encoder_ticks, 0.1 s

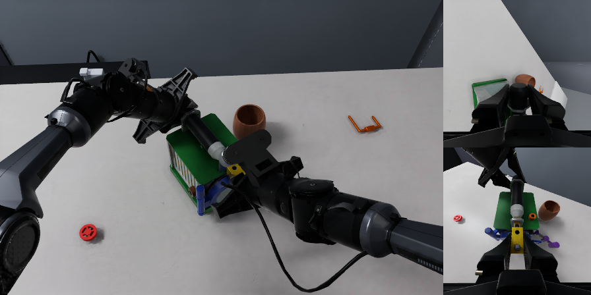R joints 48 94 -51 -66 9 74, 341 -36 146, 65 38 -66, 50 -87 0, 20. L joints -28 120 -97 -26 36 -39, 498 57 149, 48 -46 -75, 38 -66 65, 35. Camera -8 16 719, 59 -4 -81, -6 -100 0
2598,3112,1467,1293,2149,2892,20,1724,3416,947,1757,2459,1606,35

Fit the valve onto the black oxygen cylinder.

2592,3116,1463,1288,2139,2889,0,1724,3416,947,1757,2459,1606,0
